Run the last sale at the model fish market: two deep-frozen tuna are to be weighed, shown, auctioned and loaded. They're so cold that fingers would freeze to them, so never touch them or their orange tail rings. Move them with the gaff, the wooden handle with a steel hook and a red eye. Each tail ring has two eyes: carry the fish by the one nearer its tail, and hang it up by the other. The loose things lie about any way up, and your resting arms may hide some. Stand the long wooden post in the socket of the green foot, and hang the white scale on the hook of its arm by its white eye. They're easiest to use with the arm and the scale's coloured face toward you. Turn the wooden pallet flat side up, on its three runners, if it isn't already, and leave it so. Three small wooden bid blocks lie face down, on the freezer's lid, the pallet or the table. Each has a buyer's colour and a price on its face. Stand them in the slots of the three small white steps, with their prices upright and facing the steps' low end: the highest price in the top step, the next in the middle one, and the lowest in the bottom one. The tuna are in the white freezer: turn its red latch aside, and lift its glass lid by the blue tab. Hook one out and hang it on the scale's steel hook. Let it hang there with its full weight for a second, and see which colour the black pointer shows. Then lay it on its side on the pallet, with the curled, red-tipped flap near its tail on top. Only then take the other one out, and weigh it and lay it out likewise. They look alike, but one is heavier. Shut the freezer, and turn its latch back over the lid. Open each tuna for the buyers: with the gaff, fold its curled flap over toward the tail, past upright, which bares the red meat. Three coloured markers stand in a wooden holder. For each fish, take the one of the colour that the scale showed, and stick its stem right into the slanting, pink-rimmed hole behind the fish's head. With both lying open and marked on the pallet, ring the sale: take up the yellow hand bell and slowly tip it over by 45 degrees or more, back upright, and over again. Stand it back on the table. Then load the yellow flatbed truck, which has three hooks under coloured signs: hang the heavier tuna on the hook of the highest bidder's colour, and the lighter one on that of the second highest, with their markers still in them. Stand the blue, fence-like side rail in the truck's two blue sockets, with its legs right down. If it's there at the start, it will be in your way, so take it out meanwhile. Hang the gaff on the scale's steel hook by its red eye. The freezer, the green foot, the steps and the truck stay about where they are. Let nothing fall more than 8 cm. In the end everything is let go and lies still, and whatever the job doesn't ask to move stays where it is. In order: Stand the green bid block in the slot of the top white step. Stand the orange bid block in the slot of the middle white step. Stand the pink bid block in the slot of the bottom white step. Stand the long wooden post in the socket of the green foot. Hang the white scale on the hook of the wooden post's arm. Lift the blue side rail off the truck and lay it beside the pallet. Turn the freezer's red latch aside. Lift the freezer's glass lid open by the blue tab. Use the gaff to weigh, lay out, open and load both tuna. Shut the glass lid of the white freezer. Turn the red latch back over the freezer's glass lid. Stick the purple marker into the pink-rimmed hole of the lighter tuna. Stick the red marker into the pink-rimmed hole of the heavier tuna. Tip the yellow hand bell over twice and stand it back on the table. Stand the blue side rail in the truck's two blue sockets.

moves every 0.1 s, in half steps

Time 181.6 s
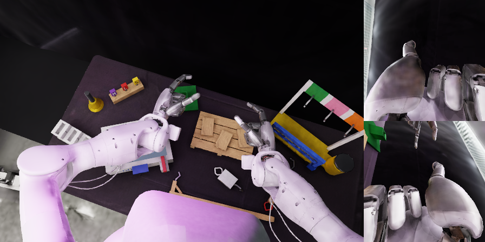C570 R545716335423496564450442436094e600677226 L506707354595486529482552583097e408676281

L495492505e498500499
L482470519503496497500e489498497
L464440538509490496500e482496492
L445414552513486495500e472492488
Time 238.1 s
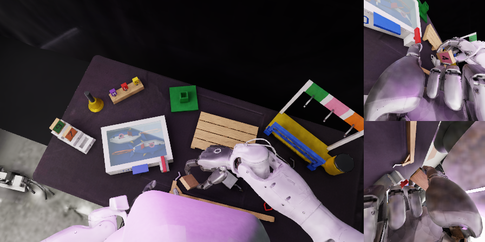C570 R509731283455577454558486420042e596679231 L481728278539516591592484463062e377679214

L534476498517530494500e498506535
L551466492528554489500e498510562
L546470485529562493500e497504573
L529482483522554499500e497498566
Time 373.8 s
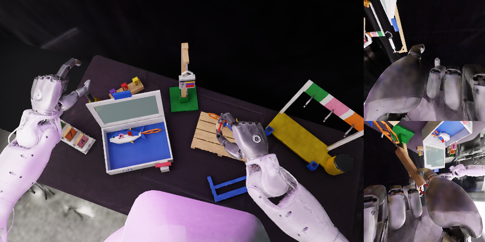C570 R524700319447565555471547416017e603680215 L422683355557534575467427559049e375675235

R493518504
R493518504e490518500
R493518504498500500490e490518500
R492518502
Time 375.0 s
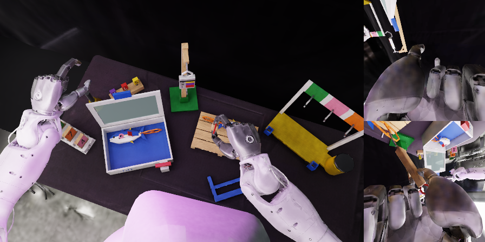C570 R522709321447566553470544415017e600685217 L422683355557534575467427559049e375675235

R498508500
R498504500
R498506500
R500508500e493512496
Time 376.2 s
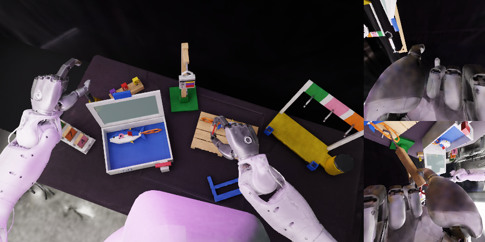C570 R521713321446566553470544415017e598688217 L422683355557534575467427559049e375675235

R500506500
hold
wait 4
R492508494
R487514487
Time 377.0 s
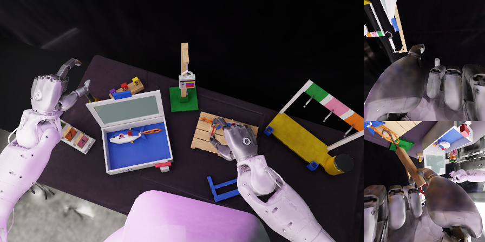C570 R520715320447566553470544415017e598688216 L422683355557534575467427559049e375675235

R488510482
R491506481
R497504486
R498498492
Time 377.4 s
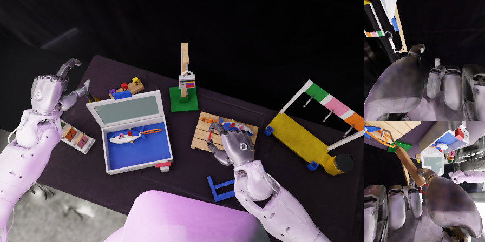C570 R519716317446566553470544415017e598689215 L422683355557534575467427559049e375675235

R499492494
R499486494
R499482494
R499480496
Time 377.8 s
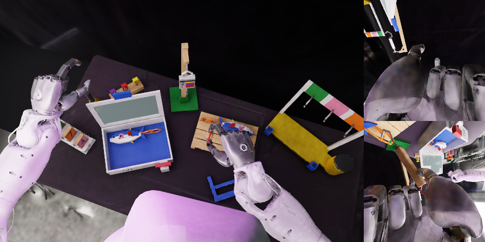C570 R518712315446566553470544415017e599688214 L422683355557534575467427559049e375675235

R501480498e499504494
R502478500e498506492
R500478498
R500482498
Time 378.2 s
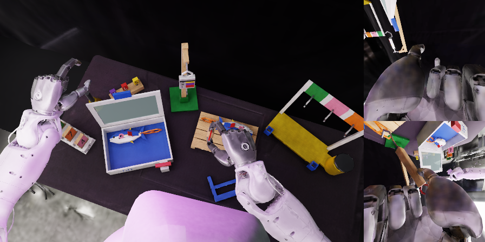C570 R518708315446566553470544415017e599688214 L422683355557534575467427559049e375675235

R500486500
R500492500
hold
hold
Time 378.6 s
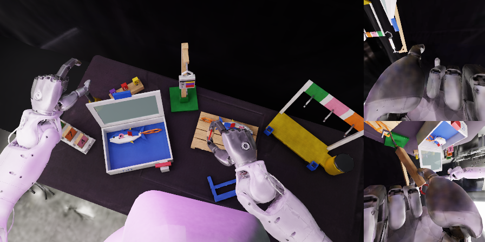C570 R518706315446566553470544415017e598688215 L422683355557534575467427559049e375675235

hold
R450498498499486502490e485508524
R355494486497458505490e455520568
R338490477497452505490e448518576
R423492486499478502490e474506537
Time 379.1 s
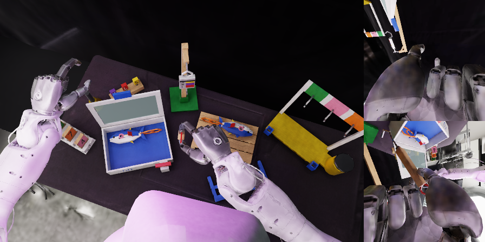C570 R495705312434565537490542410017e592691225 L422683355557534575467427559049e375675235

R487498497
hold
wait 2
R470510495500490500490e487504515
R403532482502468500490e456510548
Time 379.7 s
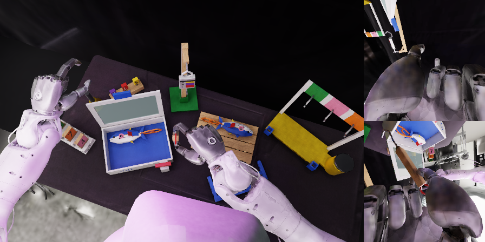C570 R488708311431565531498541409017e589691228 L422683355557534575467427559049e375675235

R357544469503452497490e430512568
R385532468503462497490e441506555
R451510485504484499490e475502523
R491500498
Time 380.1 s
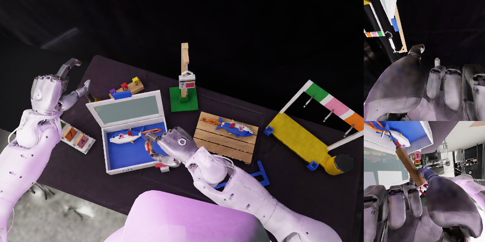C570 R470713306427566518518543412017e579693237 L422683355557534575467427559049e375675235

hold
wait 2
R500512502
R500522502500502500490
R498522500
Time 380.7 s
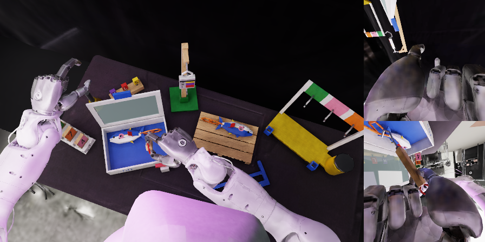C570 R470716306427566519517544412017e579694237 L422683355557534575467427559049e375675235

R498518500
R498520500
R499524502500502500490
R500514500
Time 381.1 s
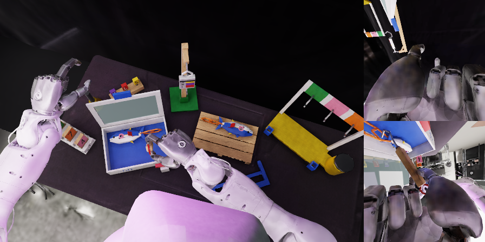C570 R470720307427566519516544411017e578695236 L422683355557534575467427559049e375675235

R499508502
R499512506
R498508507
R498504507
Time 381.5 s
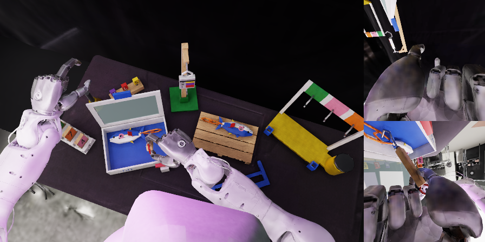C570 R470722308427566519516543411017e576695237 L422683355557534575467427559049e375675235

R497500511
R497496513
R497494513
R498498509
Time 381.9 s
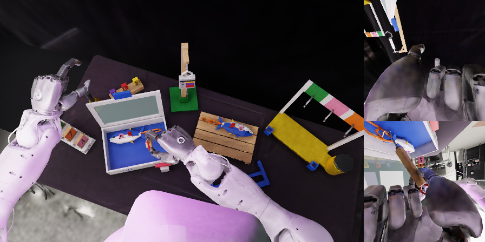C570 R469722310427566519516544411017e575695238 L422683355557534575467427559049e375675235

R498496507
R498496507
R498496507
R498496507
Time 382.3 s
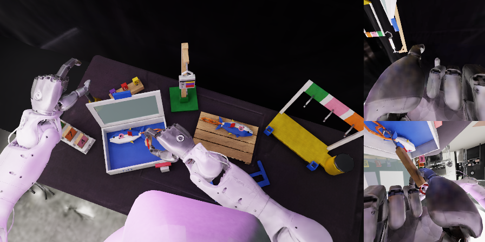C570 R469721312427566519516544411017e574695239 L422683355557534575467427559049e375675235

R499496506
R499494504
R499494504
R499488502
